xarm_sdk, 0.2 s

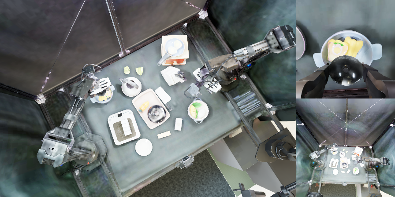R -20 -272 171, -26 -7 -96, -95 -16 26, 54. L 251 232 108, 4 -1 -100, 9 100 0, 49. Camera -83 119 1127, 16 -10 -98, -49 -87 0
right.set_servo_cartesian([-20.3, -272.0, 170.5, 164.6, -1.4, -80.3])
right.set_gripper_position(759)
left.set_servo_cartesian([251.3, 232.4, 108.1, -179.9, 2.5, 175.1])
left.set_gripper_position(683)

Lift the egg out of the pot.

right.set_servo_cartesian([-45.7, -258.0, 153.5, 162.3, -4.1, -79.9])
right.set_gripper_position(760)
left.set_servo_cartesian([256.1, 231.3, 108.9, -179.6, 2.7, 175.2])
left.set_gripper_position(74)
